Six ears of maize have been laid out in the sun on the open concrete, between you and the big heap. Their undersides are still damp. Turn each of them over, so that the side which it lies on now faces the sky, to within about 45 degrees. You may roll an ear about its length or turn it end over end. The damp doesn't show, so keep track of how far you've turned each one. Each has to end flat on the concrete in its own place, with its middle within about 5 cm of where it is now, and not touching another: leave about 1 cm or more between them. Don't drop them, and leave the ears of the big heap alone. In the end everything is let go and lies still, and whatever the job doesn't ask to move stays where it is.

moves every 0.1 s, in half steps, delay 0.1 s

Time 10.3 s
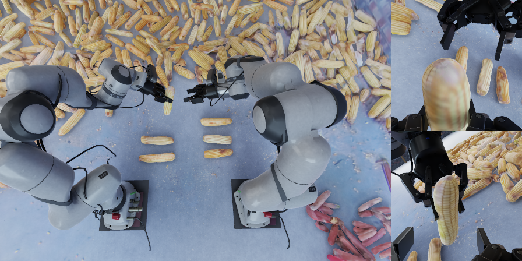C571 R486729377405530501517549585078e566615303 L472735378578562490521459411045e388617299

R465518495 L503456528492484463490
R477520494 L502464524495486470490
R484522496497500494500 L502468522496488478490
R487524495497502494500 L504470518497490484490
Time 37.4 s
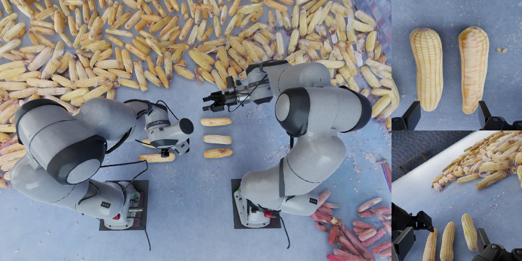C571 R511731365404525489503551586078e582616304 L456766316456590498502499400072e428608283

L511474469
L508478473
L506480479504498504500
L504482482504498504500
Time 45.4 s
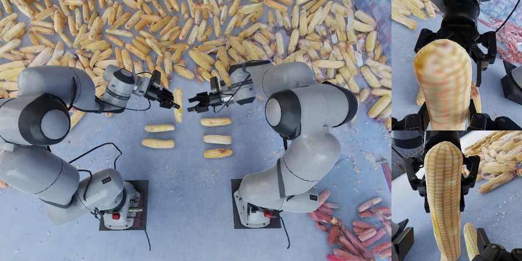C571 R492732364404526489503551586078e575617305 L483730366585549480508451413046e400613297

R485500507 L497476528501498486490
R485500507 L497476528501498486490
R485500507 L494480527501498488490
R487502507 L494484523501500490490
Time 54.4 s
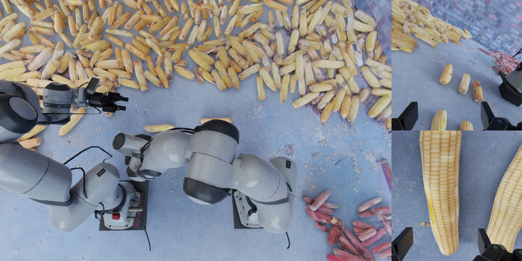C571 R453776306527596500495501600080e515628276 L418731367596528497512451414077e373620295

R628448512503500488500
R624448510503500488500
R624450510503498490500
R624450510503498490500
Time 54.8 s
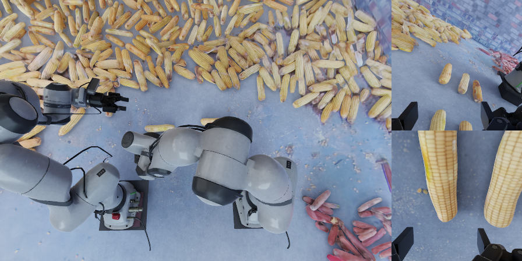C571 R467772308532595501494500600079e522622275 L418731366596528497511450414077e374620294

R621454509501498490500
R621456509501498490500
R621458509501498490500
R617460509501498490500
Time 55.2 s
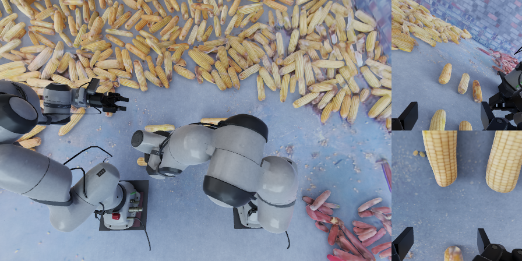C571 R481768309536593502493500600079e529616274 L418731366596528497511450414077e374620294

R619460509501498490500
R619462509501496492500
R617464509501496492500
R617466507501498492500
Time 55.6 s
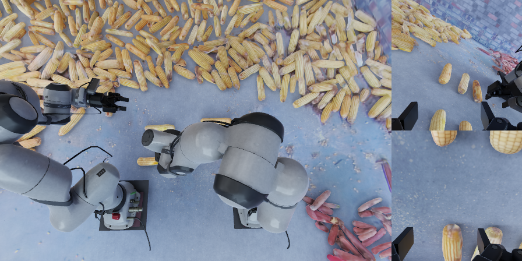C571 R496766310541591503492500600079e535612273 L418731366596528497511450414077e374620294

R613468507499498492500
R605472506499498494500
R585474504
R573476503502498496500
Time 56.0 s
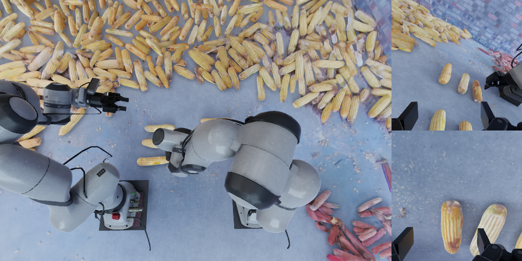C571 R509764311544590503491500600079e541609273 L418731366596528497511450414077e374620294

R563478504
R557482505
R553484505502500498500
R545484504
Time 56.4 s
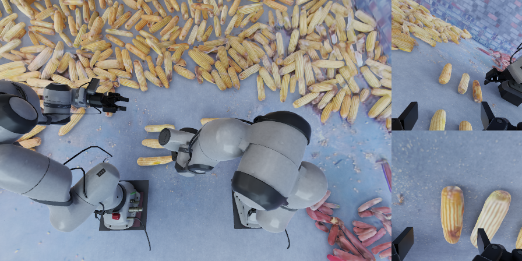C571 R515763312546589504490500600079e544608273 L418731366596528497511450414077e374620294

R541484504
R539484504
R537486505502500500500
R537486505
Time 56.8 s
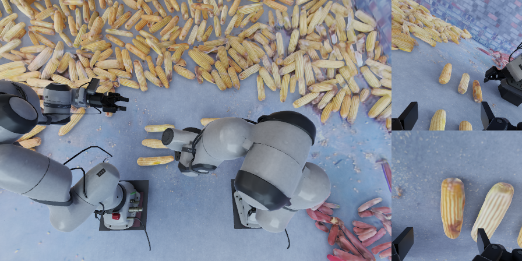C571 R519763312547588504490501599079e546607272 L418731366596528497512450414077e374620294

R530486503
R524486504
R520488504
R518488504
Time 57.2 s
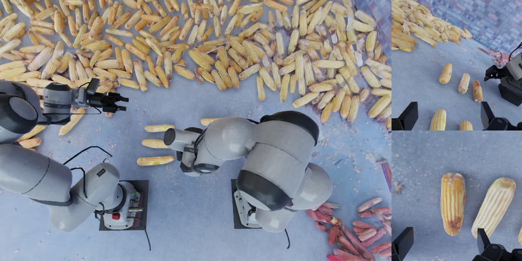C571 R520763312547588504490501599079e547606272 L418731366596528497512450414077e374620294

R518488504
R514488503
R508492501
R504496500
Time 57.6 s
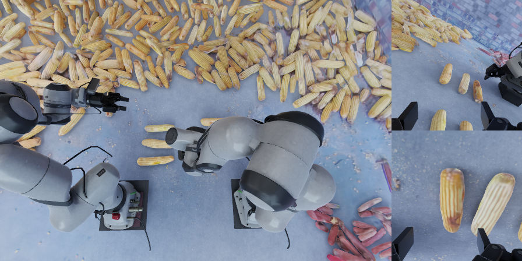C571 R522761312547588505490500599079e549606272 L418731366596528497512450414077e374620294

hold
hold
R496504500
R496504500
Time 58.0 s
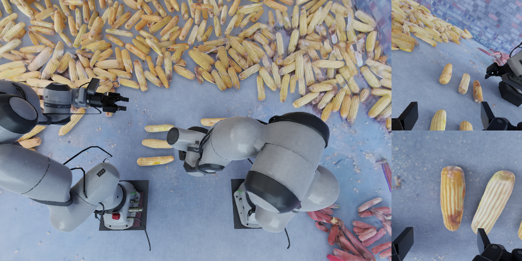C571 R523761312546589505490500600079e550606272 L418731366596528497512450414077e374620294

R498504502
R498504500
R498504500
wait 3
R508532501
R518558502
R530582503
R539596504
R539602504498502496500
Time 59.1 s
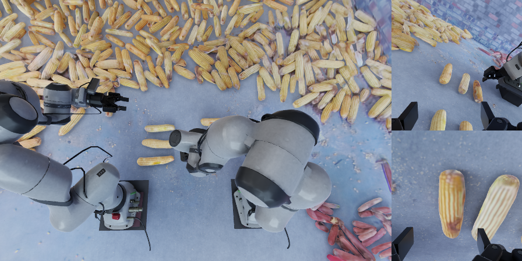C571 R525769312546589506490499599079e544609275 L418731366596528497512450414077e374620294

R533590505
R523590506
R511590509
R501580514
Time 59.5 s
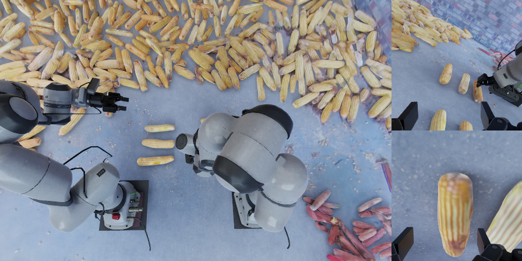C571 R530782311546589504490501600079e534615281 L418731366596528497512450414077e374620294

R497572514
R496550516502502498460
R496532516502502498460
R496516516502500500460
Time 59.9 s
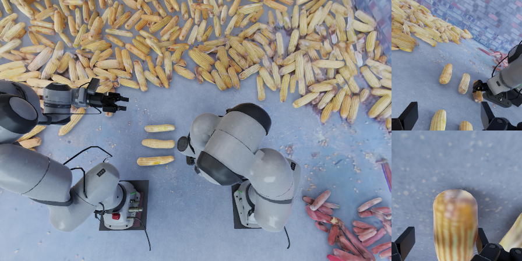C571 R530791311547588503491501600066e527622285 L418731366596528497512450414077e374620294

R493506515502500500460
R497498512502500500460
R499494508502500500460
R489470513499504508460
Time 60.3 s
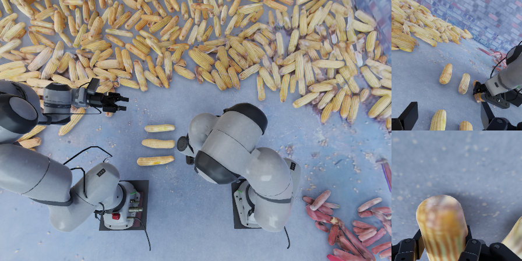C571 R530792312547588504491500600047e526622286 L418731366596528497512450414077e374620294

R481446516496506516460
R472420523492510527490 L502500500
R468398523489512535490 L504500500
R471394517489512535490 L504500500
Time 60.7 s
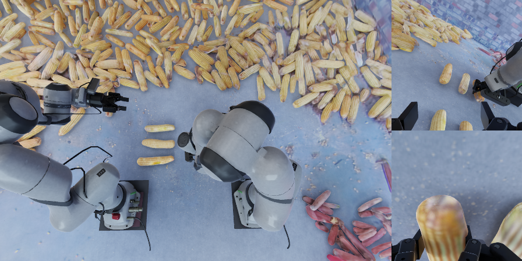C571 R526787315539592500496501600047e533618286 L418731366596528497512450414077e374620294

R470396523488512539490 L512500499
R467400529488512543490 L520500500
R474420525489510537490 L522502498
R473424535489508537490 L536502497
